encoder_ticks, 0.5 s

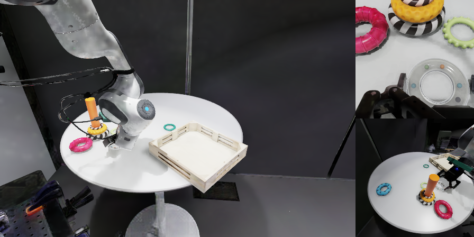R joints 3 35 8 -125 76 138 32, 488 220 18, -2 71 -70, 100 1 -2, 88. Camera 179 -482 529, 62 62 -48, 72 -70 1
2085,2448,2135,622,2913,3613,2412,88

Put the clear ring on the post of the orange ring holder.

2096,2455,2130,627,2918,3618,2394,88
